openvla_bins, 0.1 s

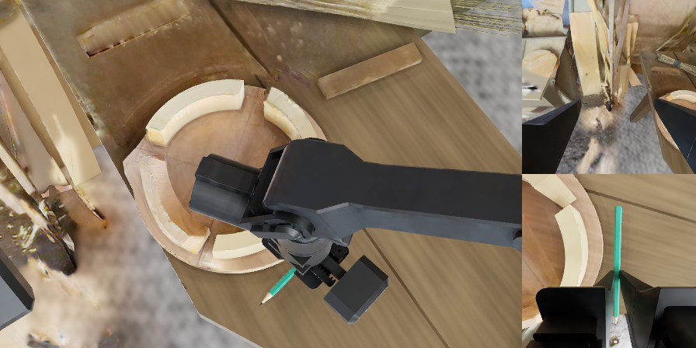R 50 96 751, 7 32 94, 72 64 -27, 5. L -278 88 487, -43 -38 82, 84 -51 20, 86. Camera 789, 0 -40 -92

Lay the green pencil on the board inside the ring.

128 126 123 128 128 128 0 128 128 128 128 128 128 254
